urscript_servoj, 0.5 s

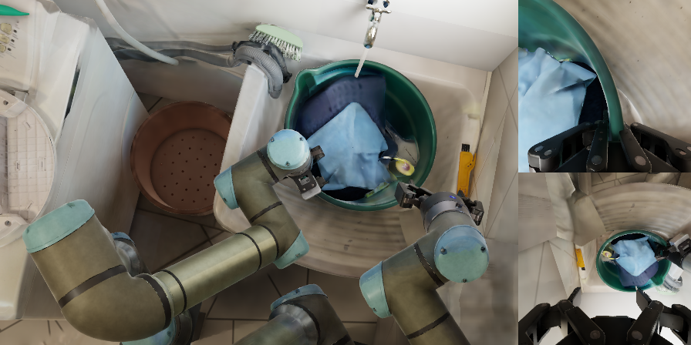R joints 46 -126 111 -96 -69 -41, 381 -264 604, 48 2 -88, -2 100 2, 88. L joints 46 -88 126 -137 -90 -85, 427 -15 291, 11 -10 -99, -66 74 -15, 6. Camera 78 -9 1895, 19 5 -98, 25 -97 0
servoj([0.7950, -2.2076, 1.9311, -1.6696, -1.2120, -0.7083]) # right
rq_move(0) # right
servoj([0.7996, -1.5420, 2.1958, -2.3938, -1.5680, -1.4906]) # left
rq_move(238) # left

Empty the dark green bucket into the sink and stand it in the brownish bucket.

servoj([0.8219, -1.5640, 2.1738, -2.3828, -1.5760, -1.4687]) # left
rq_move(255) # left
